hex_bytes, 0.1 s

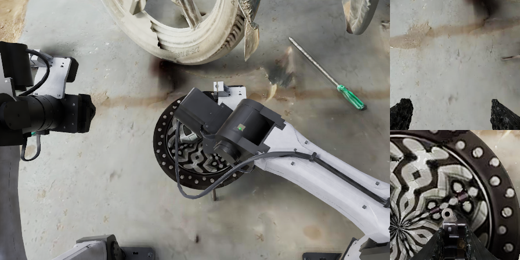R 19 651 264, 1 90 44, 100 0 -1, 18. L -281 551 283, 7 87 48, 99 0 -14, 67. Camera 854, -8 92 39, 100 8 0

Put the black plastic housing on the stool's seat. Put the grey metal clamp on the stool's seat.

800800800800800800FFF8067D67F78188057DF493
